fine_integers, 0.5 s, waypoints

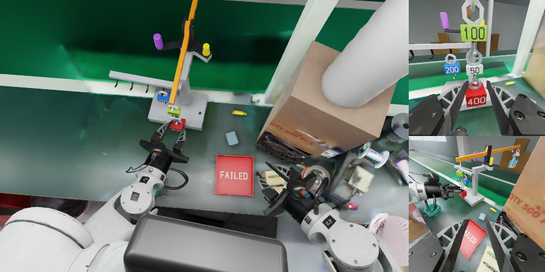R 243 -121 224, 58 62 -54, 74 -67 2, 38. L 346 141 130, 96 -15 -23, -15 -99 0, 41. Camera 107 6 907, 27 5 -96, 20 -98 0
24301,-12096,22445,-22493,-10101,-12504,3772,34589,14077,13034,23831,-1881,18920,4119

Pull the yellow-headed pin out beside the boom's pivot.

34993,-1940,25255,-22610,-7569,-14993,3625,32134,19328,21455,24304,-3020,17668,4166
